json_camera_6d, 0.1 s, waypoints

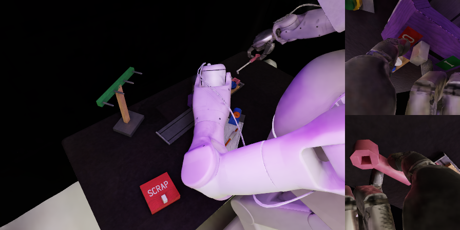R 454 -311 1088, 3 64 76, 65 57 -50, 13, tips -52 -85 193, -47 -102 193, -28 -77 100, -9 -79 93, 10 -87 83. L 159 -90 875, 15 58 80, -51 -65 57, 26, tips -49 79 196, -48 113 196, -23 75 103, -3 77 97, 16 85 87. Camera 703, -1 -66 -75
{"right": {"position": [0.454, -0.311, 1.088], "rotation": [0.756, -0.513, 0.407, 0.654, 0.567, -0.500], "gripper": 0.013, "thumb": [-0.052, -0.085, 0.193], "index": [-0.047, -0.102, 0.193], "middle": [-0.028, -0.077, 0.100], "ring": [-0.009, -0.079, 0.093], "little": [0.010, -0.087, 0.083]}, "left": {"position": [0.159, -0.090, 0.875], "rotation": [-0.850, 0.488, -0.199, -0.506, -0.648, 0.569], "gripper": 0.026, "thumb": [-0.049, 0.079, 0.196], "index": [-0.048, 0.113, 0.196], "middle": [-0.023, 0.075, 0.103], "ring": [-0.003, 0.077, 0.097], "little": [0.016, 0.085, 0.087]}}

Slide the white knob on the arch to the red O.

{"right": {"position": [0.454, -0.311, 1.088], "rotation": [0.760, -0.514, 0.397, 0.649, 0.574, -0.499], "gripper": 0.000, "thumb": [-0.052, -0.084, 0.193], "index": [-0.047, -0.102, 0.192], "middle": [-0.028, -0.077, 0.100], "ring": [-0.009, -0.079, 0.093], "little": [0.010, -0.087, 0.083]}, "left": {"position": [0.160, -0.089, 0.875], "rotation": [-0.858, 0.477, -0.188, -0.490, -0.654, 0.577], "gripper": 0.026, "thumb": [-0.049, 0.078, 0.196], "index": [-0.048, 0.113, 0.196], "middle": [-0.023, 0.075, 0.103], "ring": [-0.003, 0.077, 0.097], "little": [0.016, 0.085, 0.087]}}
